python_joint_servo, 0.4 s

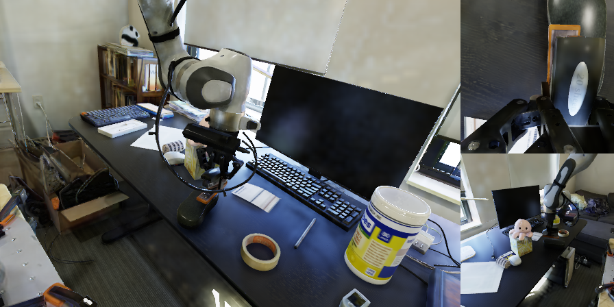R joints -2 21 -6 -132 6 152 -27, 519 -79 96, -1 1 -100, -25 97 2, 33. Camera 56 -452 466, 73 54 -42, 64 -75 16
arm.servo_j([-0.036, 0.365, -0.105, -2.296, 0.113, 2.651, -0.470])
arm.gripper.move(0.033)

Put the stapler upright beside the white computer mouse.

arm.servo_j([0.135, 0.199, -0.004, -2.516, 0.005, 2.723, -0.440])
arm.gripper.move(0.000)
